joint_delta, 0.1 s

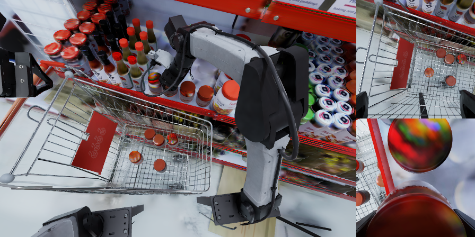R joints 20 125 105 -53 -11 -33, 449 -31 86, 21 27 -94, 82 -58 1, 66. L joints 11 76 99 -83 6 12, 276 265 319, 49 -1 -87, -5 -100 -1, 87. Camera 56 6 562, 44 -10 -89, -11 -99 5

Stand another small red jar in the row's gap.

R492529480534498486475 L500500500500500500499
